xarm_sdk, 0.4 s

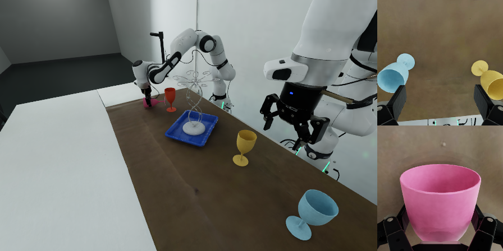R 604 -559 34, -17 -18 -97, -38 -89 24, 79. L 552 423 336, -2 -3 -100, -9 -100 3, 88. Camera 936 569 616, -43 -69 -58, -85 53 -1
right.set_servo_cartesian([604.4, -559.2, 33.9, 166.3, 4.4, -24.3])
right.set_gripper_position(767)
left.set_servo_cartesian([551.8, 422.6, 336.3, 178.3, 1.1, -5.1])
left.set_gripper_position(850)

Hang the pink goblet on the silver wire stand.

right.set_servo_cartesian([603.4, -559.8, 119.4, 166.3, 4.4, -24.2])
right.set_gripper_position(381)
